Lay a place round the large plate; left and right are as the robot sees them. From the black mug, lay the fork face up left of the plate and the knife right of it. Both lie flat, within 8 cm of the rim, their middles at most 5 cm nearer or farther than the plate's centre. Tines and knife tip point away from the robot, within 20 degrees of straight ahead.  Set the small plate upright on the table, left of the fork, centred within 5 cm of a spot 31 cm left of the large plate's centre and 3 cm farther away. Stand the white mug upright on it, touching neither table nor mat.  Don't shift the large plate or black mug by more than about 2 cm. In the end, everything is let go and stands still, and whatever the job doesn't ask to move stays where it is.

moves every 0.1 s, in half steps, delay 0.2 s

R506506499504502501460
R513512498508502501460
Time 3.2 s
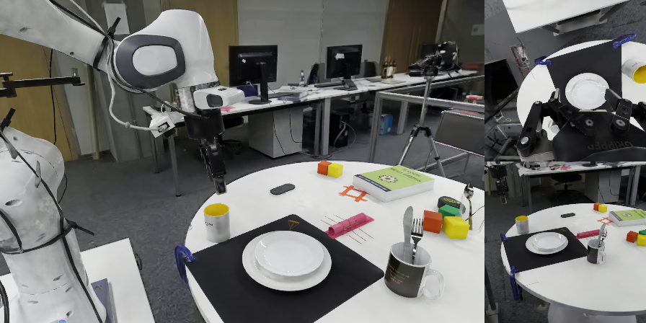C521 R483568395514599492474512596087e367472354

R533530496521506506460
R550546494533508508460
R564560493541510511460
R573568490544510514470
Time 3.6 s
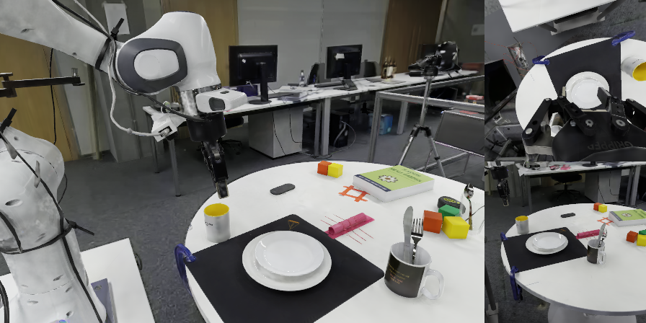C521 R485570395514599497476507597059e370471354

R576570493544510514480
R580568496544510514490
R585566499544510514500
R590564497545510512500
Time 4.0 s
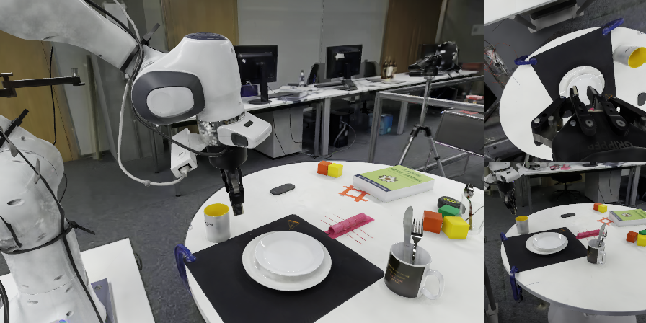C521 R493580393509598519482483597024e383467353

R594566494543510511500
R597566490541510511500
R599568489539508511500
R597568490541508511500
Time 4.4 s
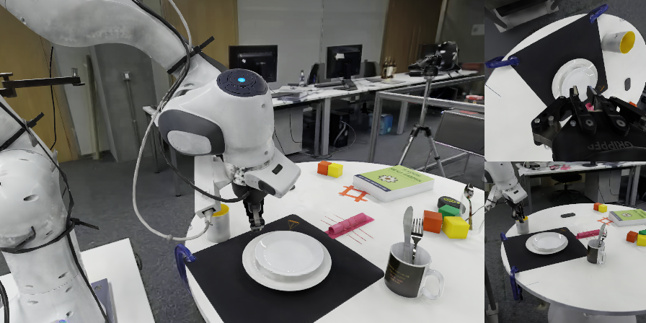C521 R503589392505590542491458590024e402464355

R595572492537506508500
R592578494535506508500
R581588500527504507500
R568592504523502506500
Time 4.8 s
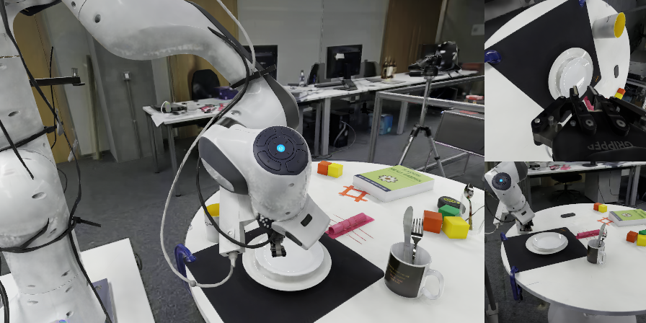C521 R513598392504579561499439579024e424467365

R552572503516500503500
R539564509510498502500
R532552512508498499500
R528542515508500499500
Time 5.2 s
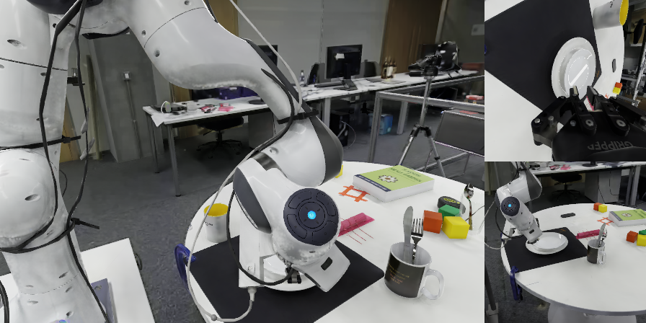C521 R520610392503572569503431572024e442474375

R522536514507500497500
R518530511507500497500
R517524509507498497500
R515518509505498497500
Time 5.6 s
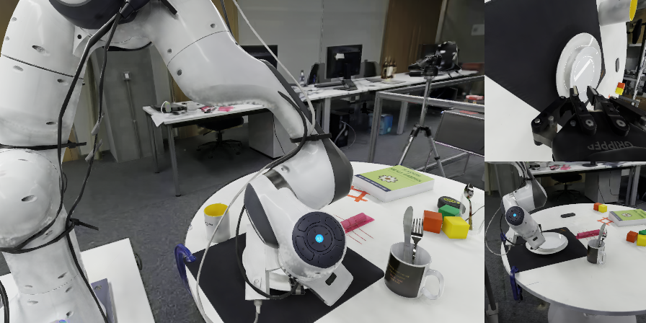C521 R522617393502571570504430571024e449480379

R515514507
R515514507
R515512507
R515510507
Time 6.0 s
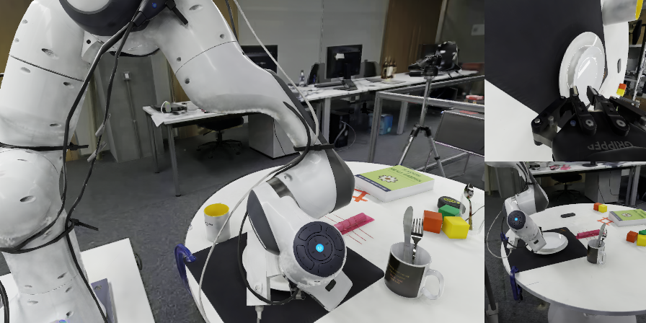C521 R522621394502571570503430571024e452482380

R513508504
R513504504
R514500502
R514498502
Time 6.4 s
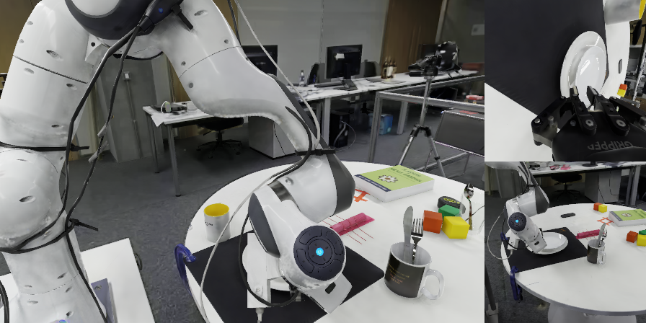C521 R522623395502571570503430571024e454483380

R514496500
R512498500
R508498501
hold
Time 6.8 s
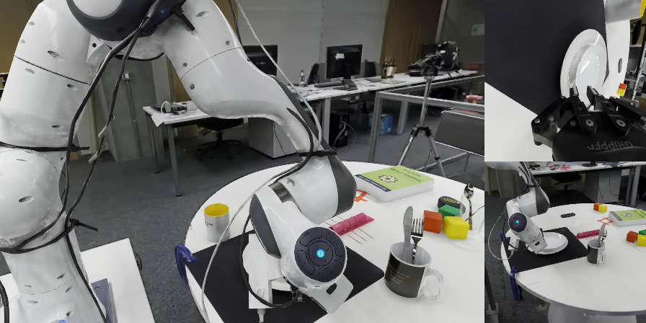C521 R524623395502571571503429570024e454484380

hold
hold
hold
hold
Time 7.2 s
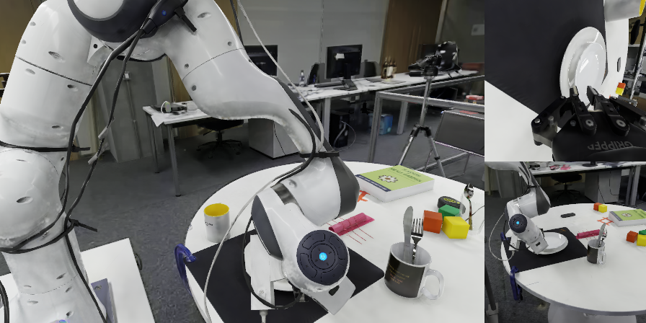C521 R524623395503570572502428570024e455484380

hold
R497510504
R496520510
R497528516
R497532516
R500530514
R503524509
R503520507
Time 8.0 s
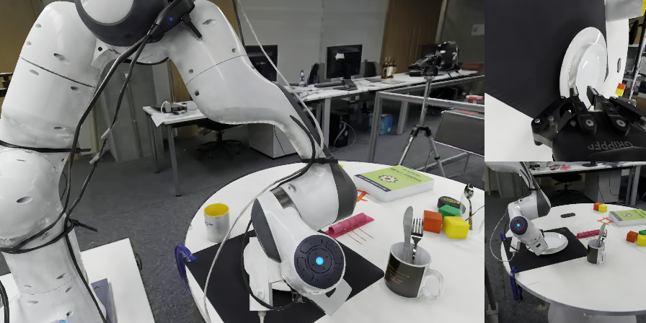C521 R524626398502569572502428569024e456486381

R505518507
R505516507
R503514505
R504514503
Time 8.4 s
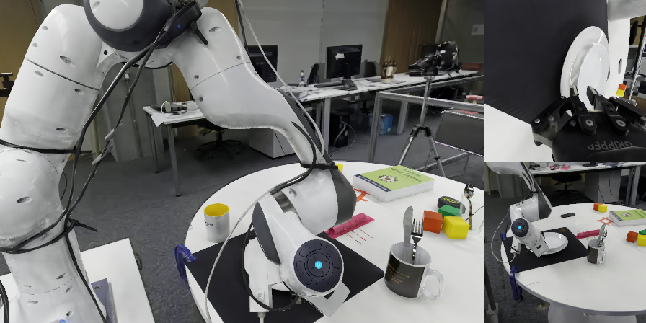C521 R524628400502568573502427568024e458487382

R504512501
R502510498
R503508496
R503506494
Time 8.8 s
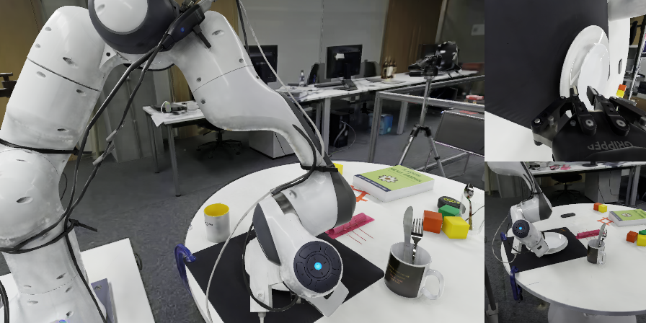C521 R524629401502568573502427568024e458488383

R503506494
R503506494
R503504496
hold
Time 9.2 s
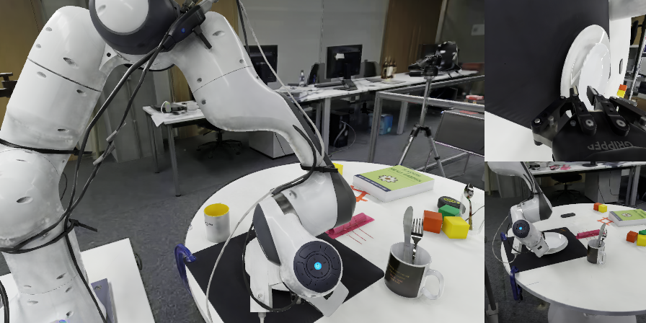C521 R524630401502569573502427569024e459488383

hold
hold
hold
hold
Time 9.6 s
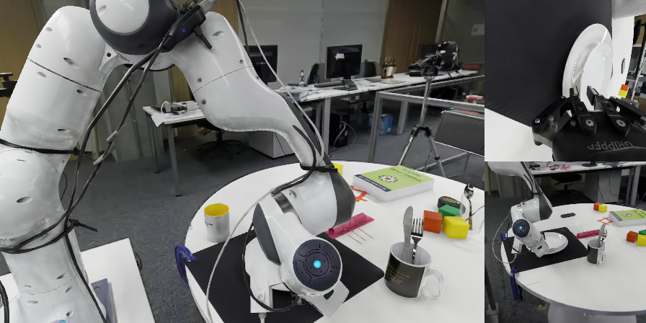C521 R524630401503570572502428570024e459488383

R499500504
R499502508
R500506512
R499508516
R500508514
R498510512
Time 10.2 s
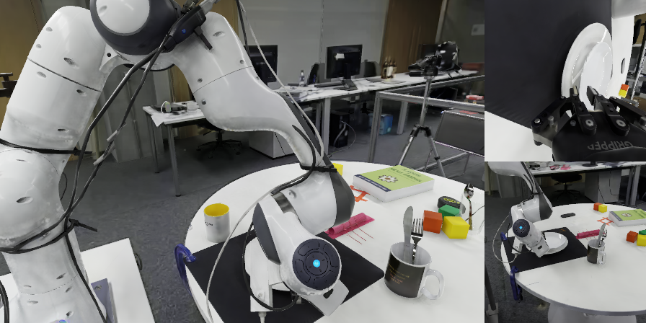C521 R524630402503570572502428570024e459488383

R498510510
R499510506
R499508504
R500506502
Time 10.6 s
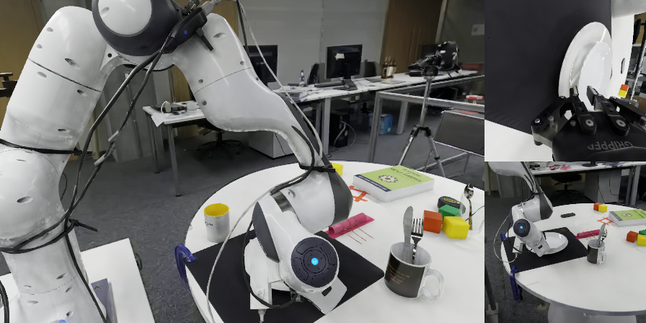C521 R524631404503569572502428569024e459489384

R500506500
R500506500
R500506500
hold
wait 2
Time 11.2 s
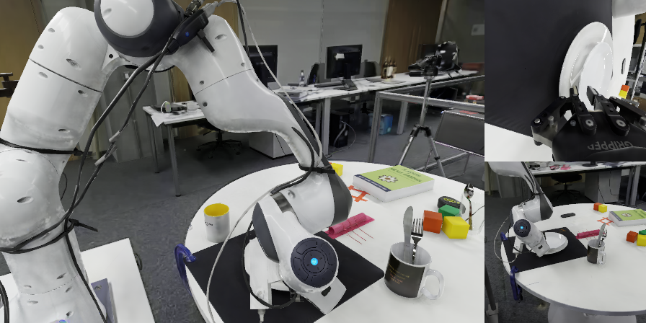C521 R524632404503570572502428570024e459489384

hold
hold
hold
hold
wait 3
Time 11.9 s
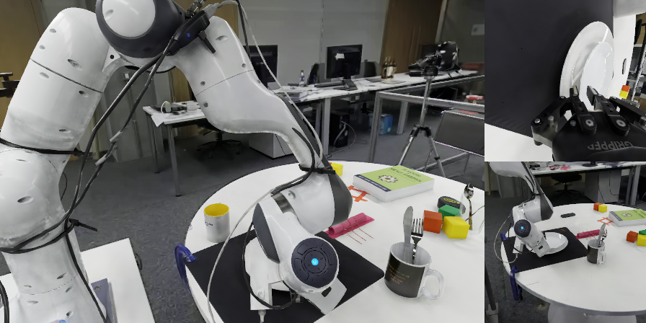C521 R524632404503570572502428570024e459489384

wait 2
R500498502502500500476
R500498500502500500476
R500498500502502500479
R500498500502500500489
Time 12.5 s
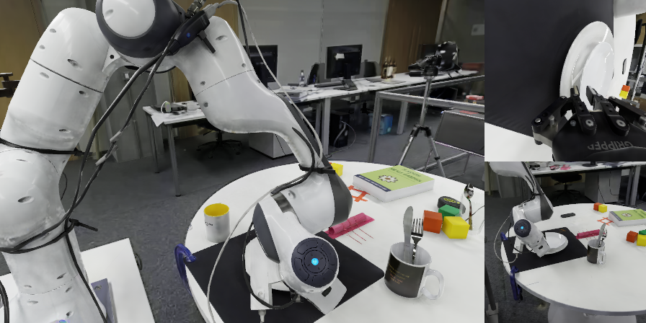C521 R524632404503570571502429570017e459489384

R500498502502500500494
R498498502502500500494
R498498502502500500494
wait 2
R500484502506500501494
R500468502512500500494
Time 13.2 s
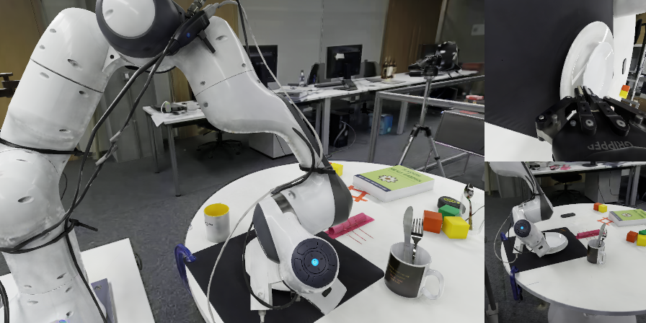C521 R524632404503570572502428570006e459489384

R498440510524500500494
R497414518533498500494
R493420543529496499495
R486434567521492497495
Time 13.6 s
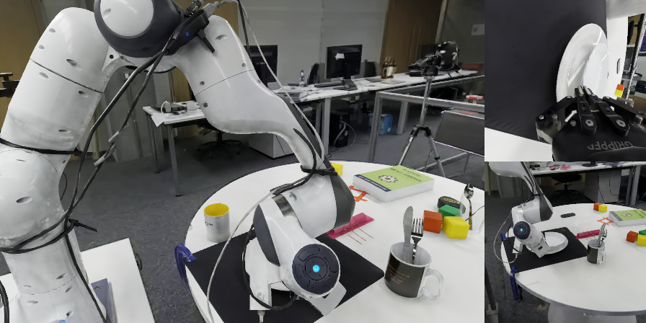C521 R524629405502565576503424565005e459489383

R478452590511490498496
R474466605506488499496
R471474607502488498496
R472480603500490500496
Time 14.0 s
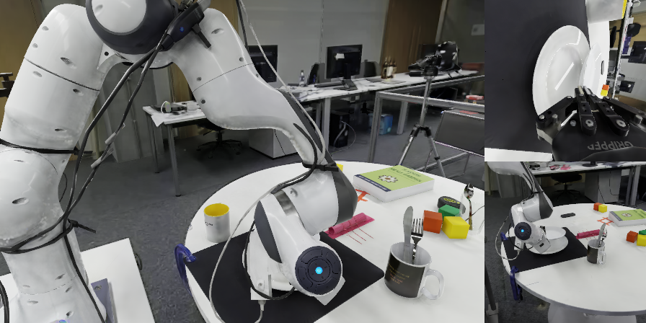C521 R523623413500556583500417556004e458487382

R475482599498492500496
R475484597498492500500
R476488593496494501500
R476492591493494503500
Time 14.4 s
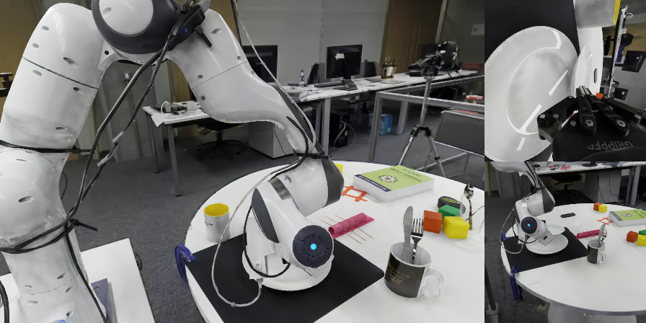C521 R519621429494554584495416554000e456487386

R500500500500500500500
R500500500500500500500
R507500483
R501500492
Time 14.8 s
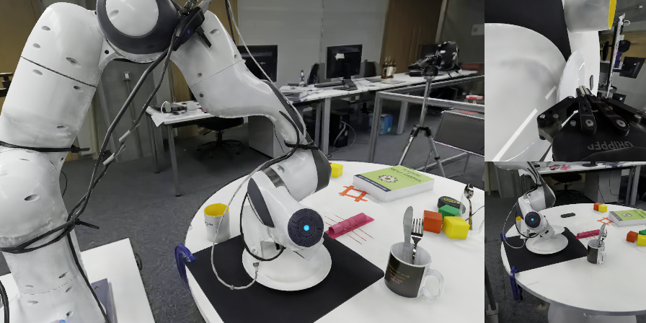C521 R516620439491554584493416553000e454486389

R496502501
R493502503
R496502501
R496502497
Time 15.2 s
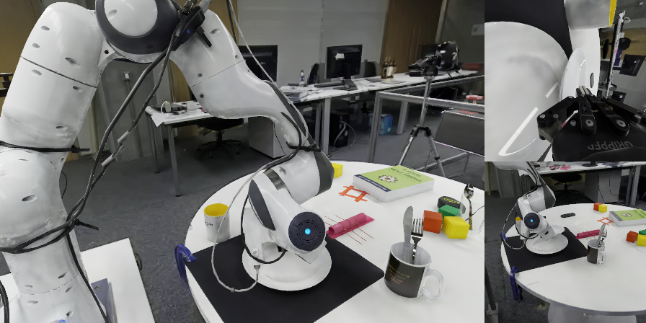C521 R517620438492553584494415553000e455486388

R499502496
R499502494
R499502496
R496502497
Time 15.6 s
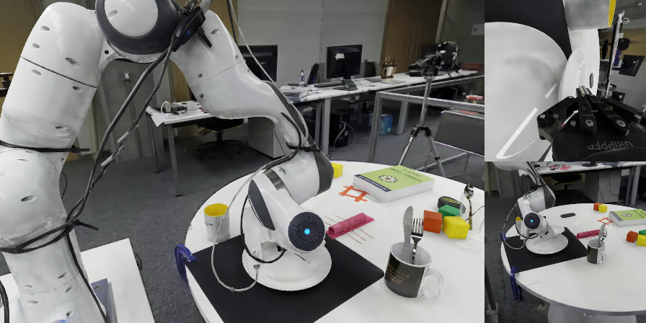C521 R517620439492553584494415553000e455486388

hold
hold
hold
hold
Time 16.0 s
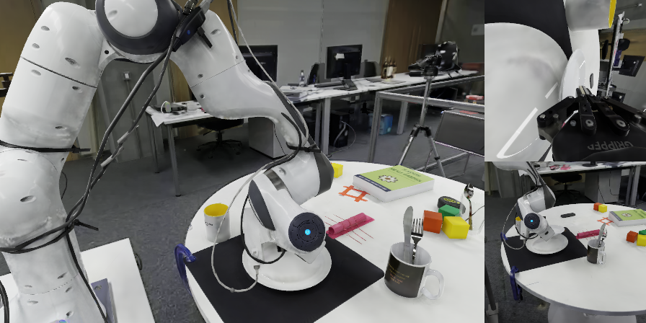C521 R516620438492553584494415553000e455486387

hold
hold
hold
R502494490498500500524
R503490480496498499524
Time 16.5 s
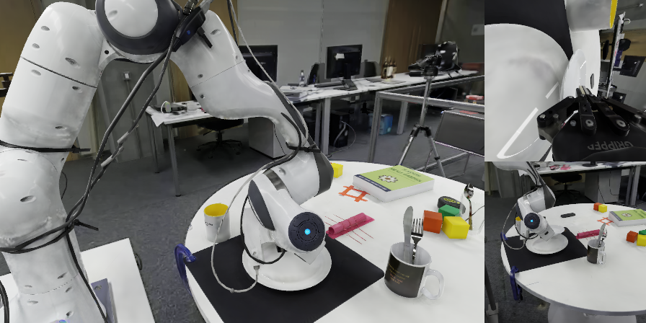C521 R516621438491554584494416553000e455486387

R506478454490498498521
R512468433486498498512
R512464441488500500500
R514468444488500500500
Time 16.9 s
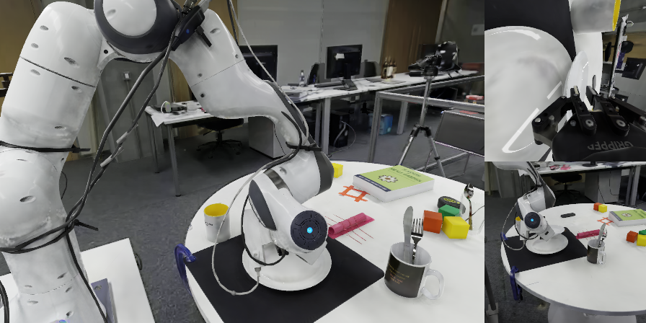C521 R516621435490557582491418556023e455486387

R512478451490500500500
R512488455489500502500
R515498462489500502500
R517502471491500503500
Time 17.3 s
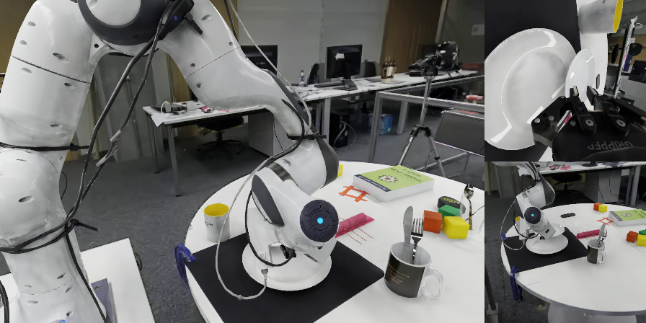C521 R519618426490562578488421561024e452483384

R520504479493502503500
R521504485495502503500
R522508488495502503500
R522512490
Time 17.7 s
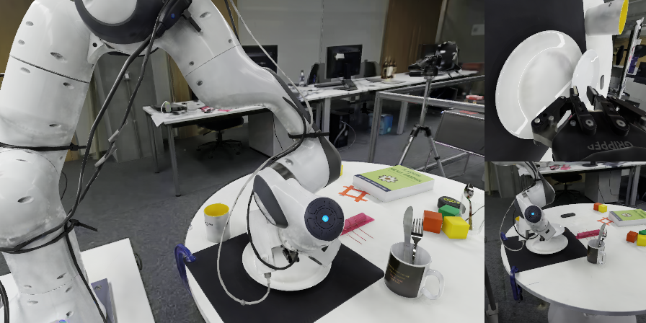C521 R519619422489565575488424564024e452483383

R522514490495502503500
R522516492
R522516492
R519512495
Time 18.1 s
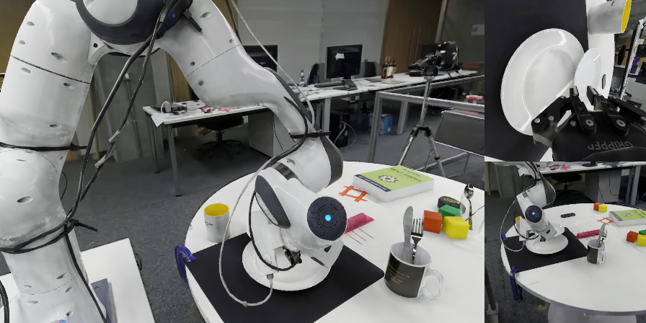C521 R521619421490566574487425565024e453483383

R517510495
R515508496
R515506496
R515506496
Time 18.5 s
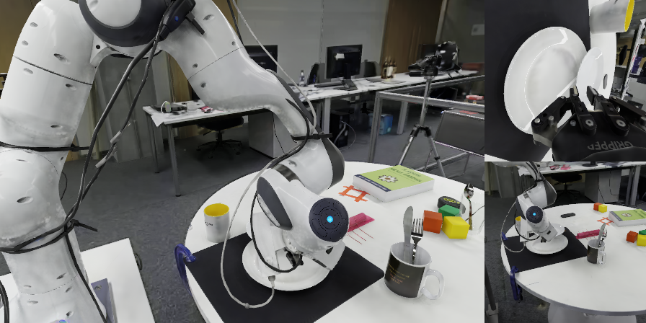C521 R521620420490567574487425565024e454484383

R513504498
R506504499
hold
R497498504
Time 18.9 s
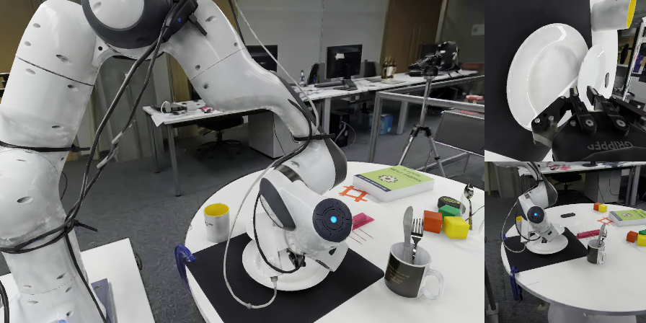C521 R523621419490567573489426566024e455485384

R497496504
R497496504
R498496502
hold
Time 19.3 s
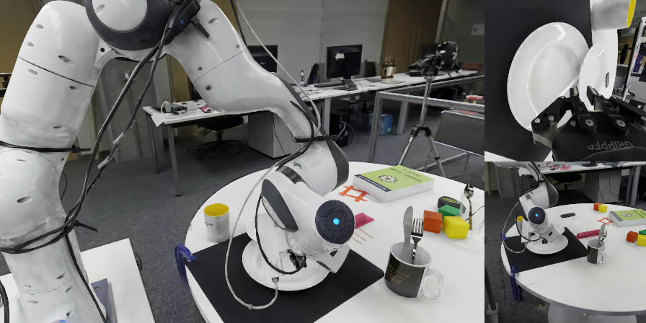C521 R523621420489567574489426566024e455485384

hold
hold
R497510508504498501512
R498522512510498502512
R499534520511500504510
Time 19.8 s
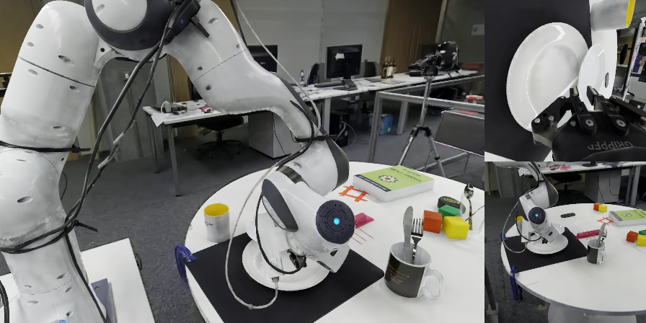C521 R523621420489567574489425566025e455486384

R502544523514500502500
R506538521512502500500
R508532524511502498500
R510524524509502495500
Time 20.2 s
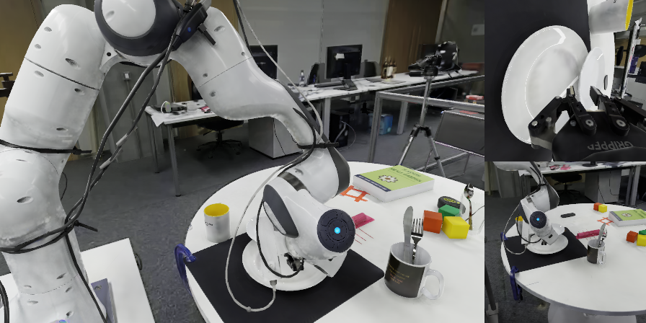C521 R521624422486564576491423563036e458488385

R512516524509502495500
R513512518509502495500
R511510518507502495500
R511512518507502495500
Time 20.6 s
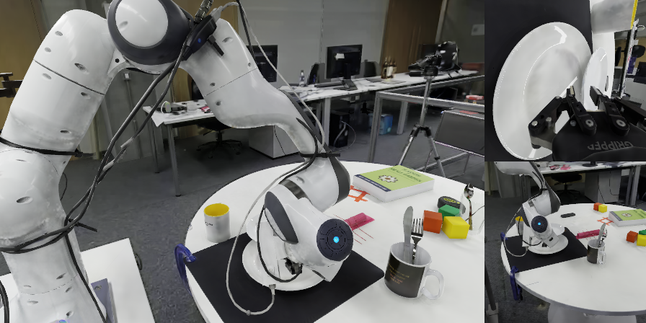C521 R521628425485562577492422562036e460491387

R509512518507504493500
R509512518505504493500
R510512514505504495500
R508510510503502494500
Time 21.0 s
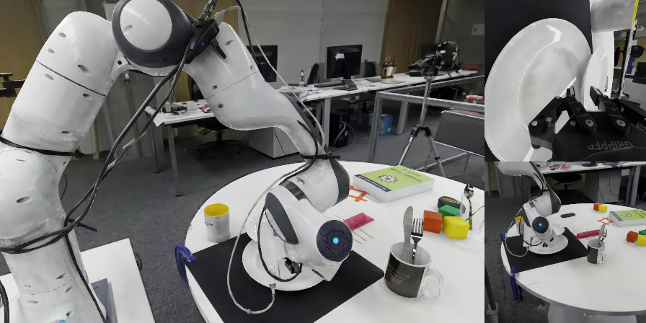C521 R521629427484562577492421561036e461492387

R511508508503504494500
R511508506503504494500
R511508506503504494500
R511508504503504494500
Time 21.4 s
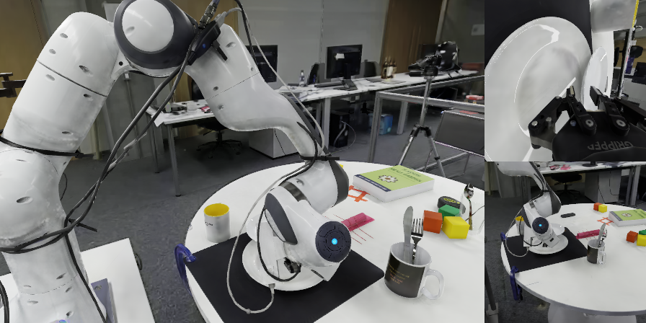C521 R521629428484561578492421561036e461493387

R510508502503502494500
R508506499
R504504499
hold
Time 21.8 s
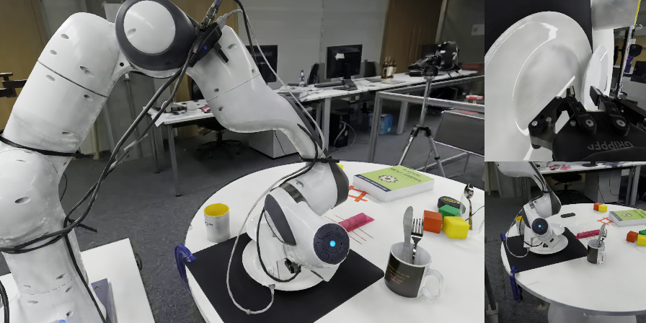C521 R521630428486560578491420560036e462493387

hold
hold
hold
hold
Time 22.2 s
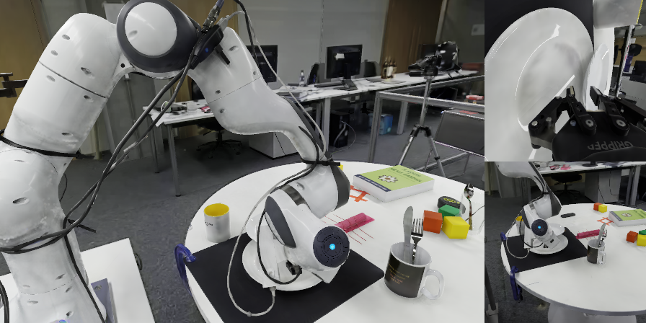C521 R522630428487560579491420559036e462493386

hold
R500496502500500500464
R499496506500500500464
R499496506500500500467
R497496506500500500477
R498496502498500500487
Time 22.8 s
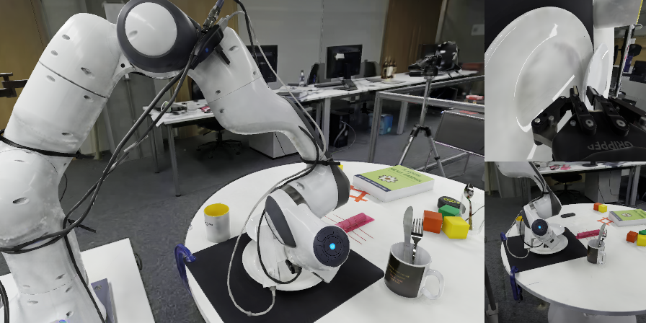C521 R522630428487560579491420559018e462493386

R498496500498500500494
R498496500498500500494
R498498500498500500494
hold
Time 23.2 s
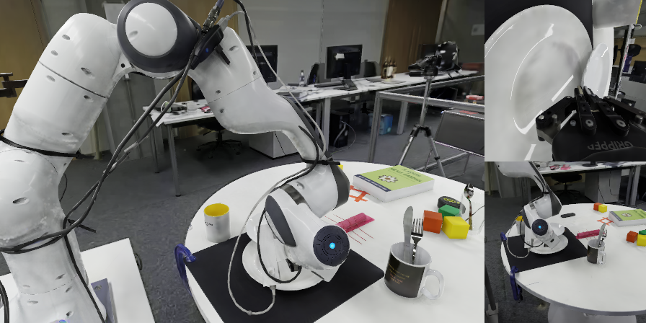C521 R522630429487560579490420559006e462493387

hold
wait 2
R496500497
R496502497
R494502497
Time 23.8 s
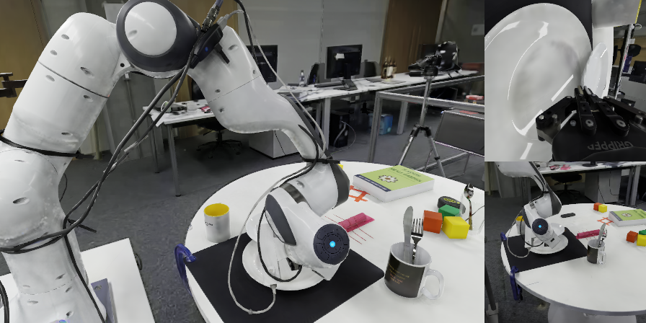C521 R522630429487560579490420559006e462493387

R494502497
R494502497
R494502497
R496502497
